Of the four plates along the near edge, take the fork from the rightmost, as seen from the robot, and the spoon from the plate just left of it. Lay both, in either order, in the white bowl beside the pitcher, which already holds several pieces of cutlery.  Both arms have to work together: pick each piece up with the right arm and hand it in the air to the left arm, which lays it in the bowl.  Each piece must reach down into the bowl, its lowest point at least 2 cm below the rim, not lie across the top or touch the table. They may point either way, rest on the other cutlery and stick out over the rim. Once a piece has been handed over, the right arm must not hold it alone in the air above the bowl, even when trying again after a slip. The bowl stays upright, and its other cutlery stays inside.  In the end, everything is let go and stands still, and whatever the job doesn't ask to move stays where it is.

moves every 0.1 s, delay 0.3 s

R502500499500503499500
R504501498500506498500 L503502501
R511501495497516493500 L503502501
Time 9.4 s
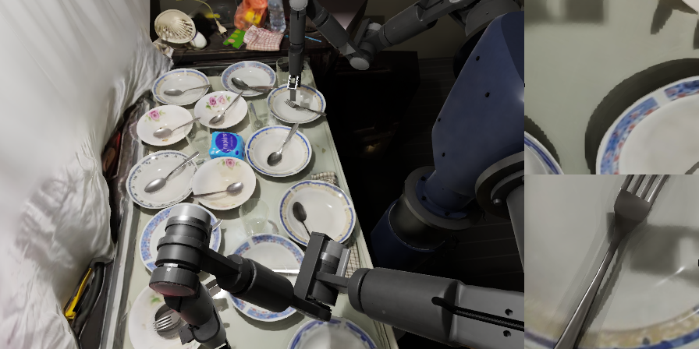C555 R529691478505600497527502596074e585658489 L476677273504600496455505589074e524653284

R518501492495525489500 L502502501
R517501491494524490500e498502495
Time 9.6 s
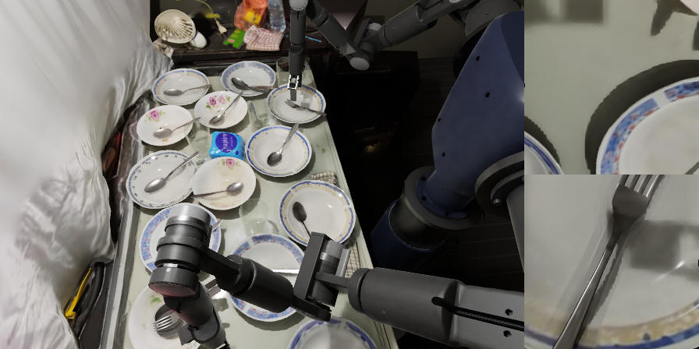C555 R530691478507600497530501595074e585658488 L476677273504600496455505589074e524653284

R516501492494522491500e502503499
R510502497496513494500
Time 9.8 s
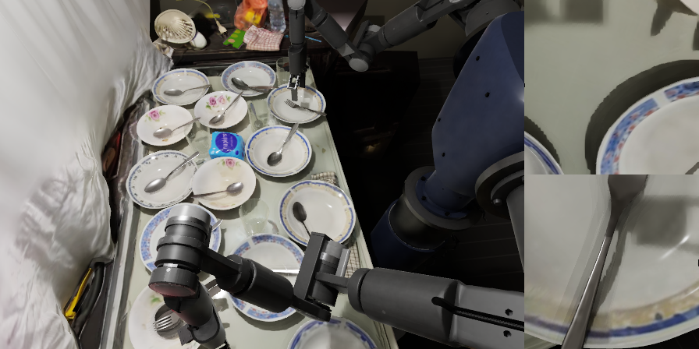C555 R533691477513599493545501590074e584658487 L476677273504600496455505589074e524653284

R503502498498505498500
hold
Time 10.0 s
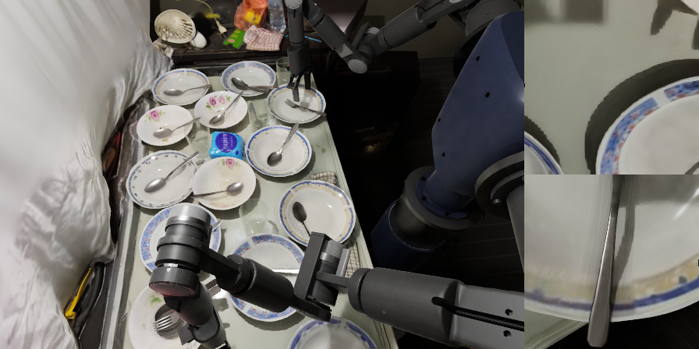C555 R537691475518597486560501580074e584659485 L476677273504600496455505589074e524653284

hold
hold
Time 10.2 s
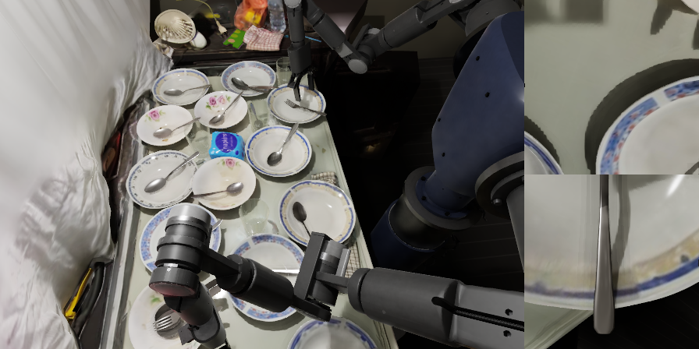C555 R538691475520596482566500575074e584659486 L477677273504600497455505589074e524653285

hold
hold
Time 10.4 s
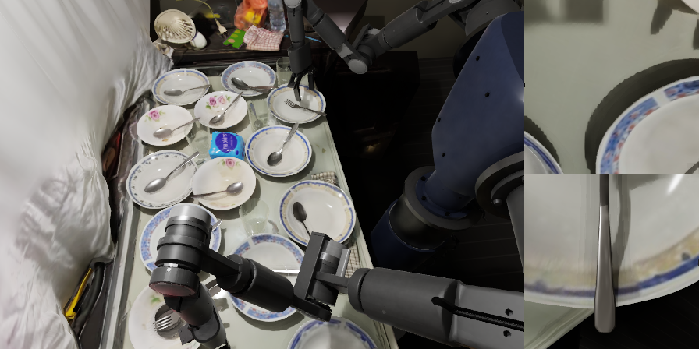C555 R538691475520596481567500574074e584659485 L477677273504600497455505589074e524653285

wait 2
R500503500500500500460
R500505499500500500460
R501514498500501500466
R502522497500501500485
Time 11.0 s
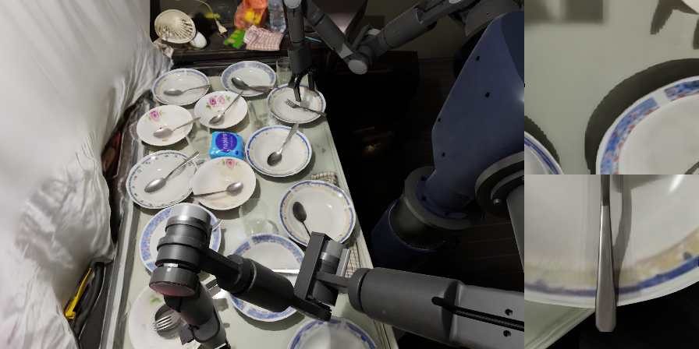C555 R539692475520596481567500574069e584659485 L477677273504600497455505589074e524653285

R504523495e514508503
R504522495e514507504
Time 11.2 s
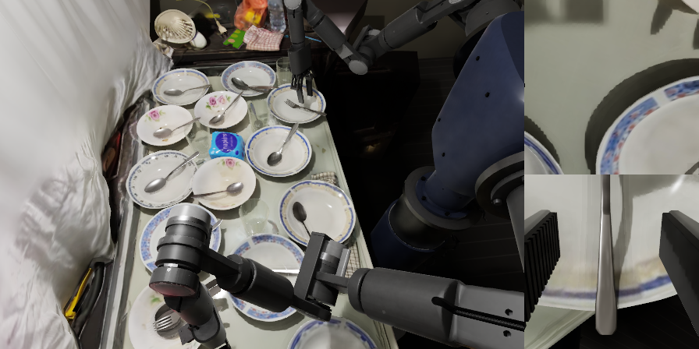C555 R538693475520596481567500574037e585660485 L477677273504600497455505589074e524653285

R505515499
R504509499
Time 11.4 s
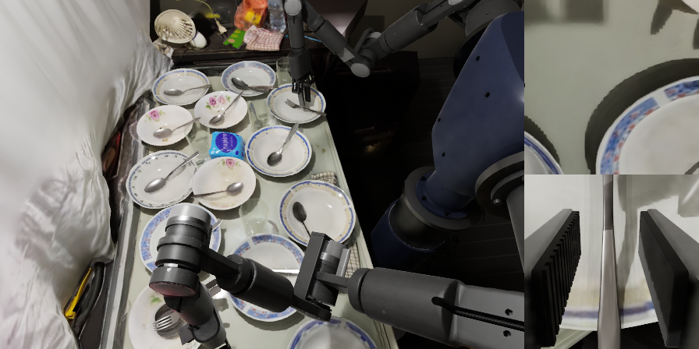C555 R539698474520596481568501574027e587662484 L477677273504600497455505589074e524653285

R502505500500500500472
R500502500500500500472
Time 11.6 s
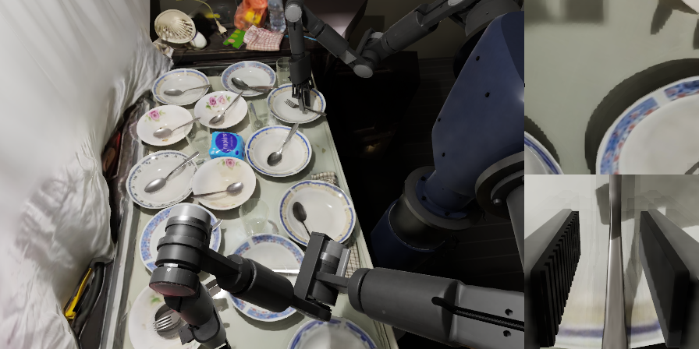C555 R539702473520596481568501574027e590663485 L477677273504600497455505589074e524653285

R500501500500500500483
R500500500500500500494
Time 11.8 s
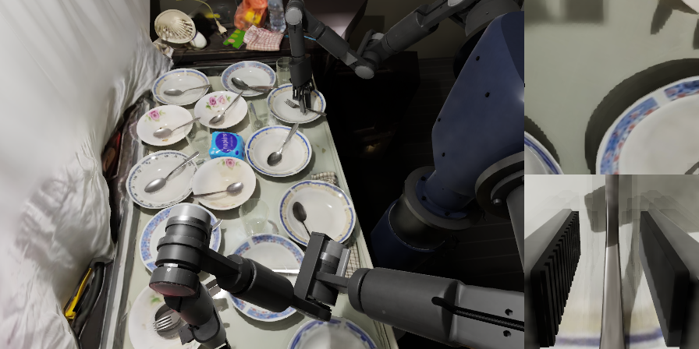C555 R540704472520596481568501574022e591664485 L477677273504600497455505589074e524653285

R500500500500500500494
R500500500500500500494
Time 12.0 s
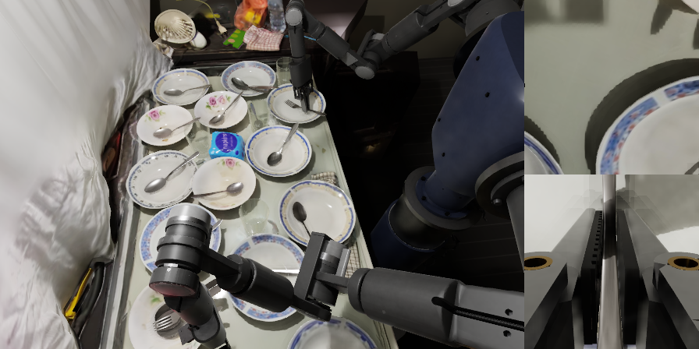C555 R540704472520596481568500573006e591664485 L477677273504600497455505589074e524653285

R500495500
R500490500
R499470501 L500498503500501500500
R497452501 L501496507500503501500
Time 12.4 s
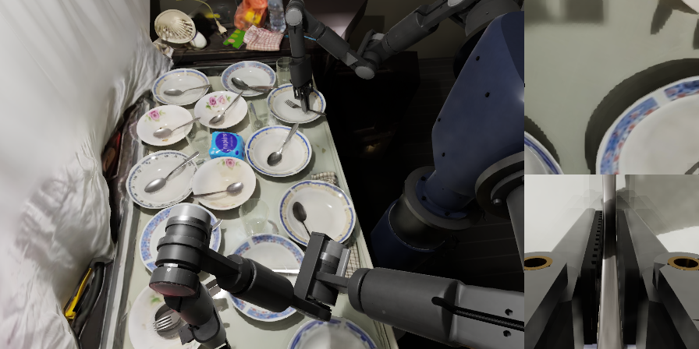C555 R540704472520596481568500573006e591664485 L477677273504600497455505589074e524653285

R487441500 L505485525500510502500
R481437497e463461511 L509477540499515503500
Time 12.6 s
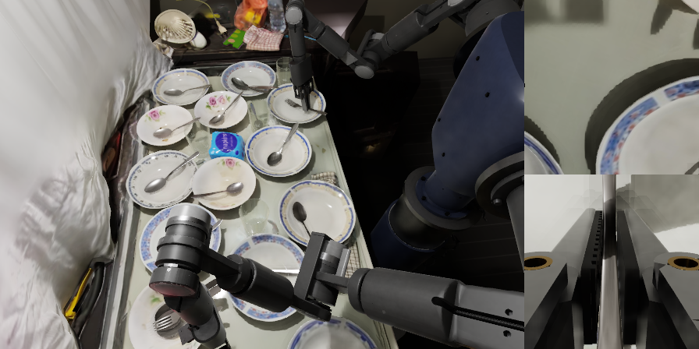C555 R541701472521596481568500574006e589663485 L477677273504600497455505589074e524653285

R471450481500501501494e462464499 L511470553500520504471
R465464469501502501494 L513466560500523505471
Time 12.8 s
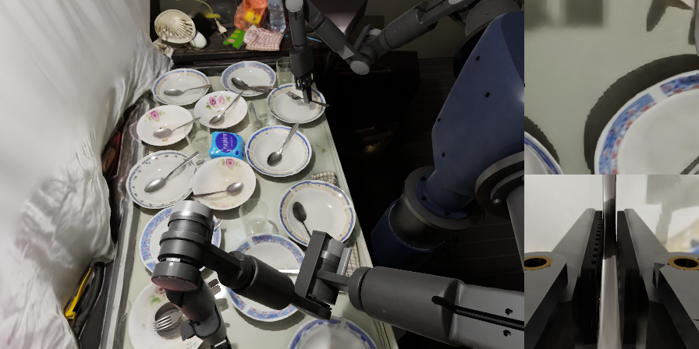C555 R540690473521596481568499573006e584658486 L477675276503600496459505591074e524652286

R463480452500502501494 L513466563501523505480
R462492445500502501494 L514469562501523504500e492484510
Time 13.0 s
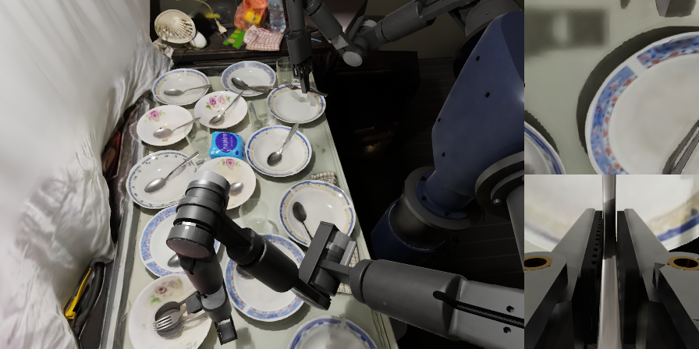C555 R535678470521596480569500573006e576651487 L479670285501600495471505596069e525650292

R465497441499501500494 L512479559501524505500
R466498440499501500494e477486463 L512487559501524506500
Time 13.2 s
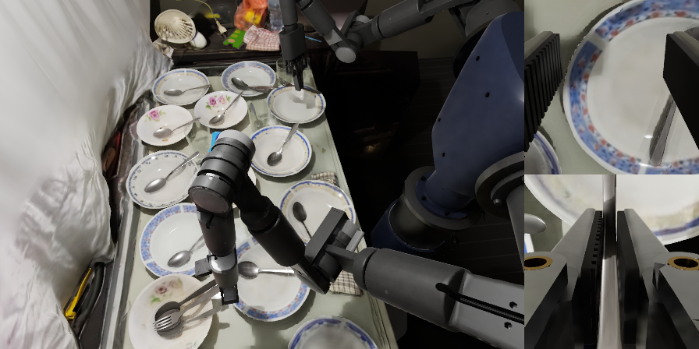C555 R528672463520596481570500571006e569646482 L482663298497600496487504599043e525647298

R468498441500502500494e479484465 L514495558501523505500
R469498441500502500494 L514499559502524504500
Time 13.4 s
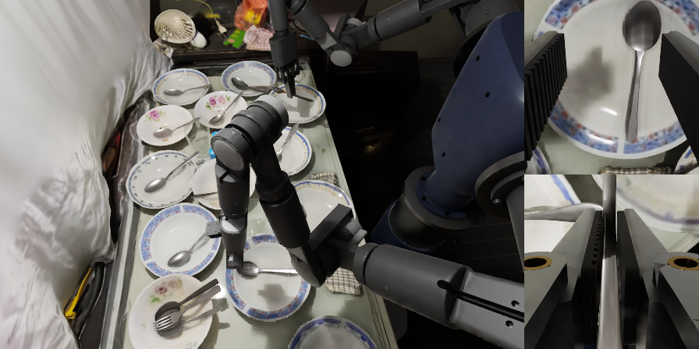C555 R521671452520596480572499569006e563644474 L485657312493600497505503600042e523644300

R470498441499501500494 L513500557502522504500
R470498439500502500494 L514499558502523504500
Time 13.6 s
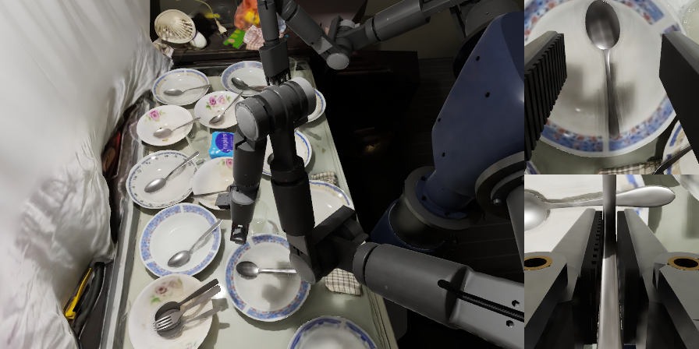C555 R514671440519596480573500568006e558641466 L488655324489599500522503598042e522642301

R470497439500502500494 L514499558502523504500e489484501
R471497440499501500494 L513499557502522504500e488481502
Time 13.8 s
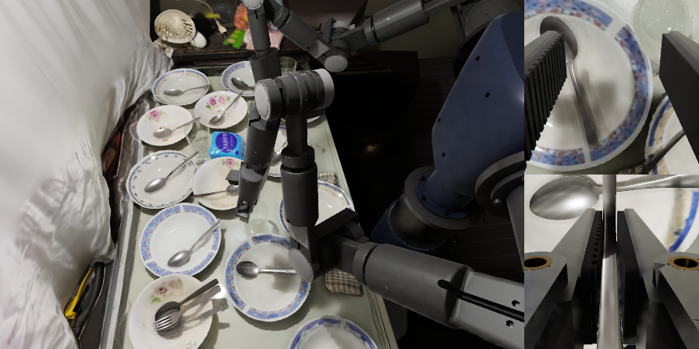C555 R507671428519596479575500566006e554637457 L491655338487599504539501592042e522641302

R474497445499502500494 L511499552503520503500
R477498449 L510499547502519502500
